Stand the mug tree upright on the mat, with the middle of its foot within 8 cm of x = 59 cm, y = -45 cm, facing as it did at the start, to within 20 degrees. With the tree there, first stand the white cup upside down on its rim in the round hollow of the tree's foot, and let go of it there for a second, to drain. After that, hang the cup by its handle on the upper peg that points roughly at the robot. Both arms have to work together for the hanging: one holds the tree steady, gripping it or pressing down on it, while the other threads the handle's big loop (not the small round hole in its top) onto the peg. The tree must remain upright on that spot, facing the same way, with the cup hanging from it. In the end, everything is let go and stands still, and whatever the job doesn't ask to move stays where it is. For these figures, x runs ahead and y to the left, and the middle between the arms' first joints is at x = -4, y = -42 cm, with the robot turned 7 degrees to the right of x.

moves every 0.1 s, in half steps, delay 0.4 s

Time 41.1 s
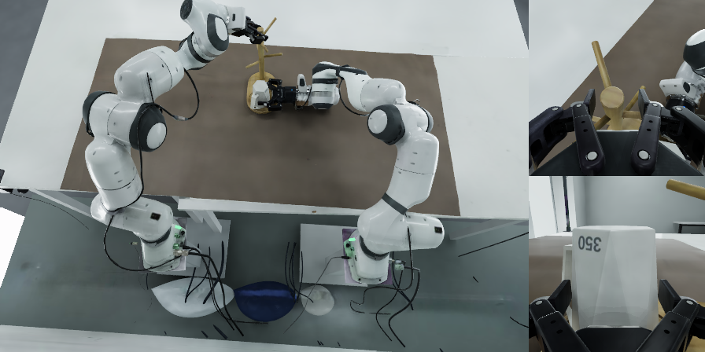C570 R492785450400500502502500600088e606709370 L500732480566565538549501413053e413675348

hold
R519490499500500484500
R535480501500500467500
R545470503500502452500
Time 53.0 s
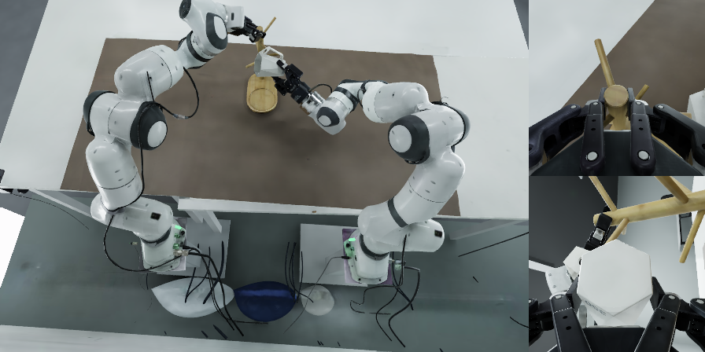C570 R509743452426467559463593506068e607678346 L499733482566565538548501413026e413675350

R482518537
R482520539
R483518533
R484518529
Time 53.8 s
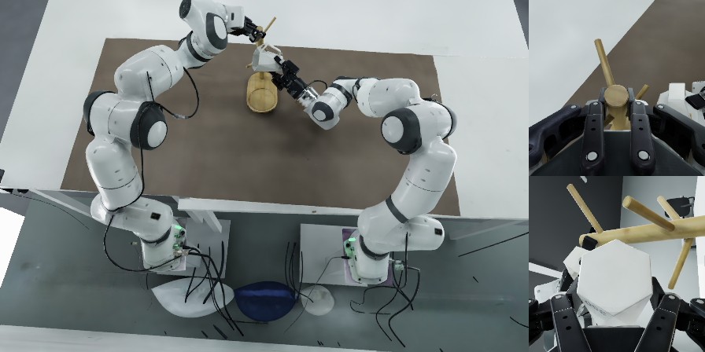C570 R507748462428465559462592508068e606686355 L499733482566565538548501413026e413675350

R491514512
R492516508
R492516506
R493512502
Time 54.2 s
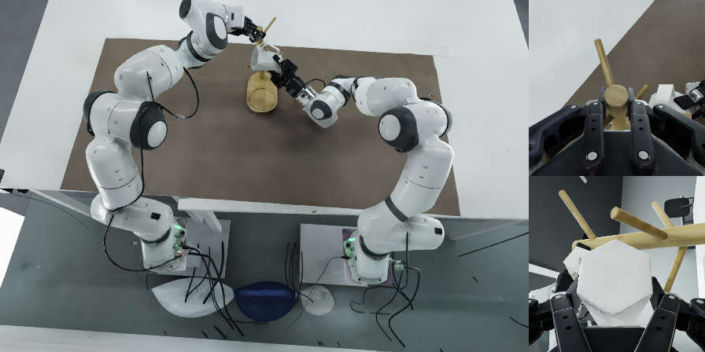C570 R506750465428464559462592508068e606689357 L499733482566565538548501413026e413675350

R493506502
R494504500
R494504498
R494504498
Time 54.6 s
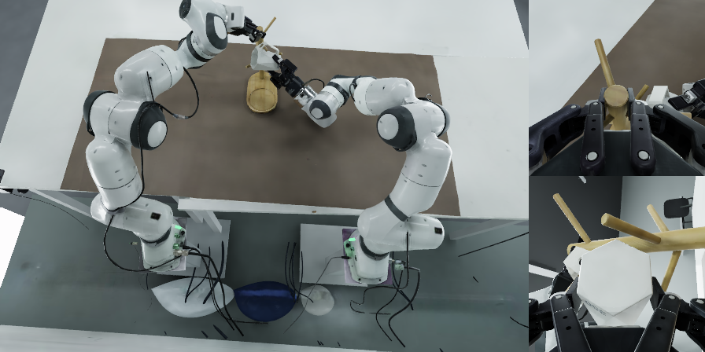C570 R506751466428465559462592508068e606690359 L499733482566565538548501413026e413675350

R496502499
hold
hold
hold
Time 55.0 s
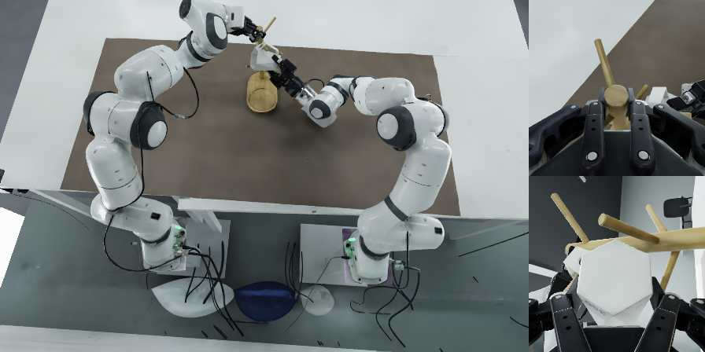C570 R505752466427465558463592508068e606691359 L499733482566565538548501413026e413675350

hold
hold
R500500500499500502520
R500500500499500502520
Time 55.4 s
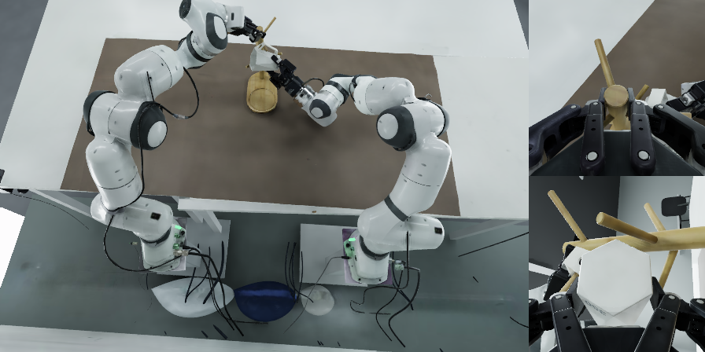C570 R505752466426466558464593508068e606691359 L499733482566565538548501413026e413675350

R500500500499500502520
R500498500499500502515
hold
hold
hold
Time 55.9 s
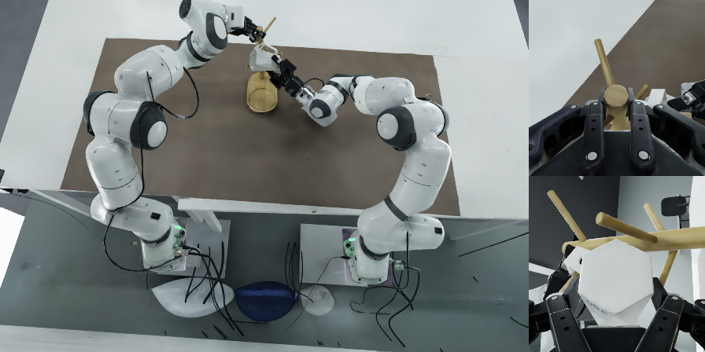C570 R505752466426466558464593508086e606691359 L499733482566565538548501413026e413675350

hold
hold
hold
hold
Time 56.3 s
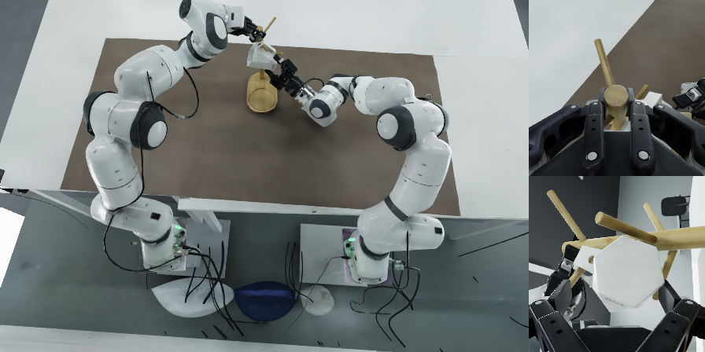C570 R505752466426466558464593508088e606691359 L499733482566565538548501413026e413675350

hold
R522506487
R541514471
R560518452 L500500500500500500528
R575518435 L500500500500500500528
R564512436 L500500500500500500528
R566504428 L500500500500500500520
R568496421502498494500 L505500495498502499507
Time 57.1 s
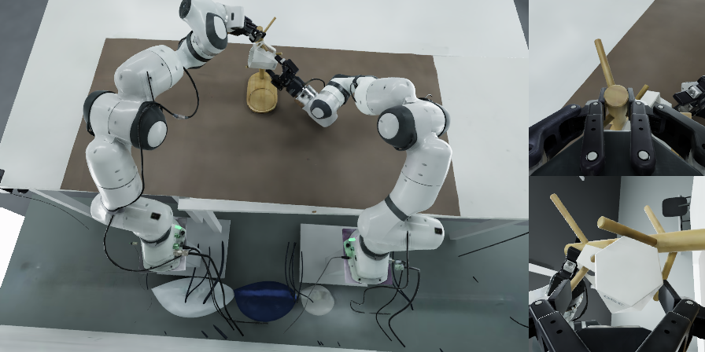C570 R508753465427465558462592508088e607691359 L499733482566565538548501413026e413675350

R572492415502498492500 L508500494
R557492430500498492500 L490480483
R539492446500498492500 L470460474
R520492462500498492500 L450440462
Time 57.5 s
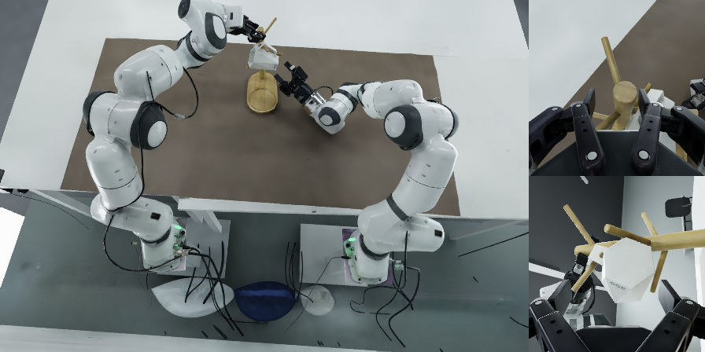C570 R517756460428463558460591508088e612689357 L498733483566565538549502413054e413675350

R510492470500498494500 L437426455
R509494473 L435432448
R508494475 L442446446
R509494480 L450462448
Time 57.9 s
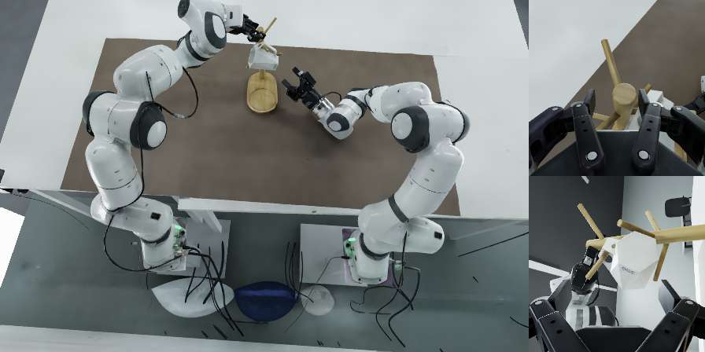C570 R523755454427464558461592509088e614685354 L497730482566564539549502413053e412674348

R510492486 L459474452
R506494493 L466482456
R501496498 L469486461
L473488462
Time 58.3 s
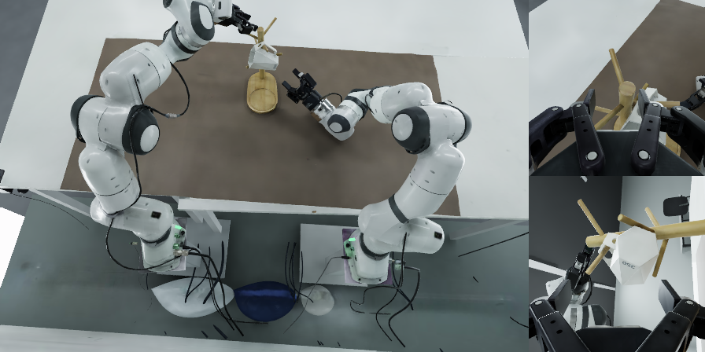C570 R523755452426465558463592508088e613683352 L490719479567564539548502413053e409671343

R495502503 L474490464
R495504505 L474490464
R498504506 L474492464
R500502506 L476492465
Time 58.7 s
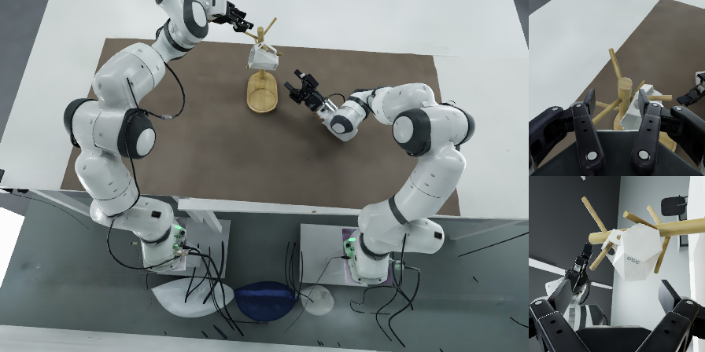C570 R525754450426466558464593508088e613681350 L487715477566564539548503412053e408669339

R500502508 L479496468
R500502508 L483500469
R500502506 L485504471
R500502506 L485506471
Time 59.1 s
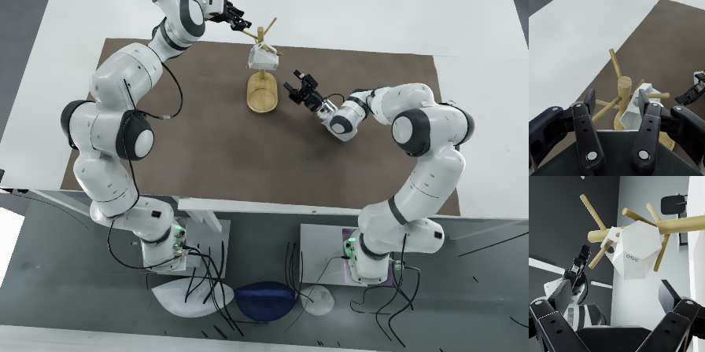C570 R524754450425466557464593508088e612681350 L485713476566564539548503412053e407668338

R500502506 L487506472
R500502506 L487504472
R500502506 L488502476
R500502506 L490500481
R500502506 L495500488
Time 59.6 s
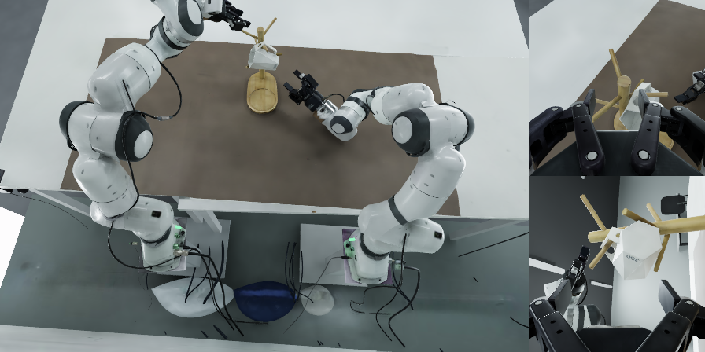C570 R524754450425466557464593508088e612681350 L484713476566564538548502412053e407667337

R498502506 L499502496
R499500504 L504502501
L505502505
L504500507
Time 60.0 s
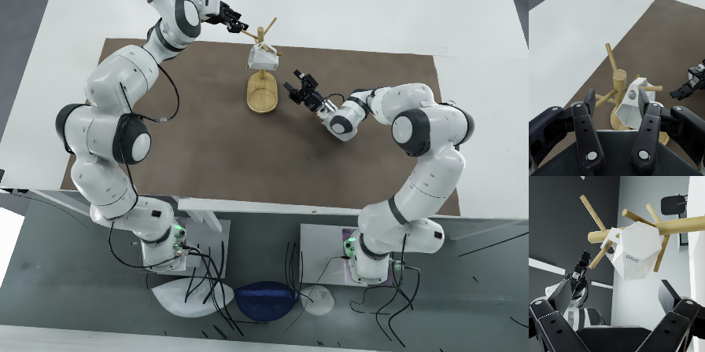C570 R524754450426466558464593508088e612681350 L482713472566565537548501412053e406667334

L504500507
L504500507
L502500507
L502500507
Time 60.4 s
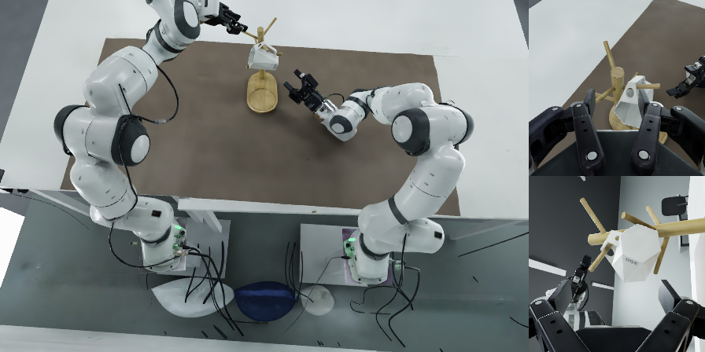C570 R524755451426466558463593508088e613682351 L482713472566565537548501412053e406666334

L502500509
L502500507
L502500507
L502498507
L502496507
L502496507
L503496505
L501498502
hold
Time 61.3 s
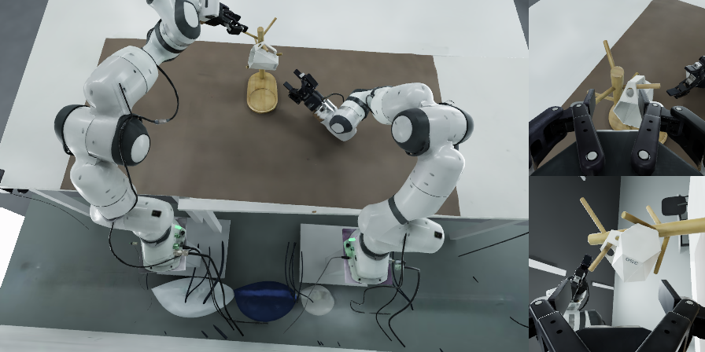C570 R524755451426466558463593508088e613682351 L482713472566565537548501412053e406666334

hold
hold
hold
hold
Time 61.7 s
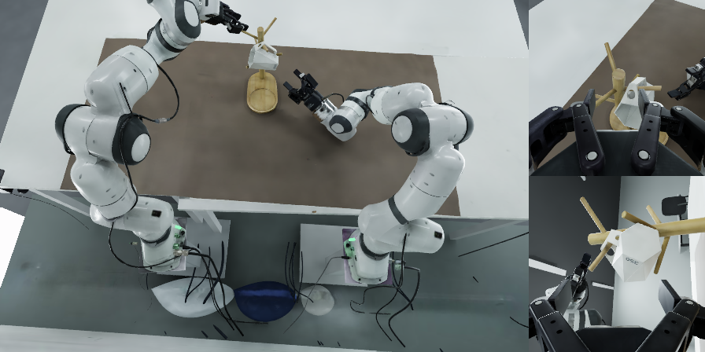C570 R524755451426466558463593508088e613682351 L483713473566565537548501412053e406666334

done
